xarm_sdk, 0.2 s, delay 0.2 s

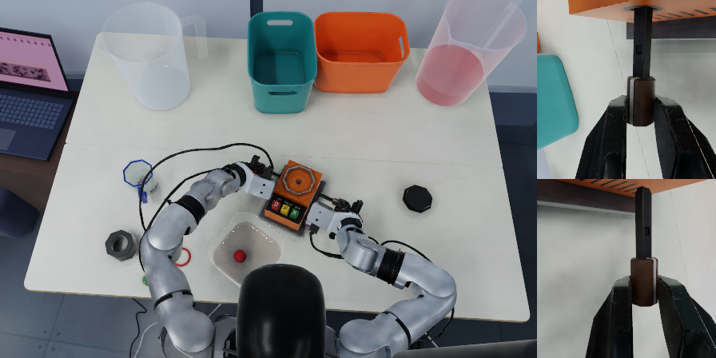R 341 -148 62, 75 6 -65, 64 -28 71, 15. L 425 46 61, 53 -50 -68, -65 27 -71, 15. Camera -16 21 990, 41 1 -91, 5 -100 1
right.set_servo_cartesian([341.0, -147.9, 61.5, 132.5, -14.6, 81.7])
right.set_gripper_position(159)
left.set_servo_cartesian([424.9, 45.8, 61.2, -134.0, -10.6, -123.5])
left.set_gripper_position(159)

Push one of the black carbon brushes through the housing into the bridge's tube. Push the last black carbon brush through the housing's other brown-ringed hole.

right.set_servo_cartesian([341.1, -147.9, 61.7, 132.5, -14.6, 81.7])
right.set_gripper_position(0)
left.set_servo_cartesian([422.2, 40.6, 60.4, -134.2, -10.6, -123.5])
left.set_gripper_position(0)
